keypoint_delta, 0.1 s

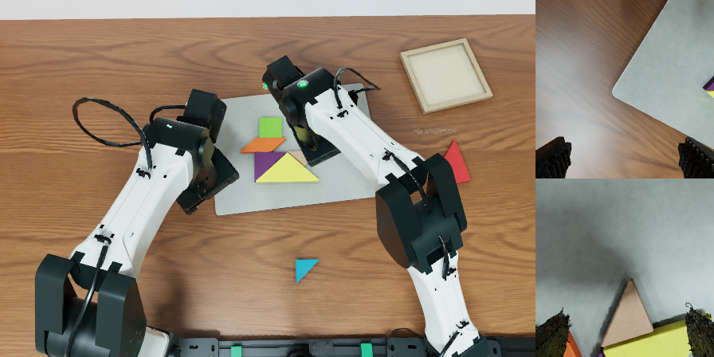R 71 830 378, 16 98 15, 42 7 -91, 58. L -134 779 262, 1 100 6, 79 -5 61, 54. Camera 895, -3 94 34, 100 3 0

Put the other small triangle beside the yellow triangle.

R545484497471500521515503480 L521508483511501490488500510
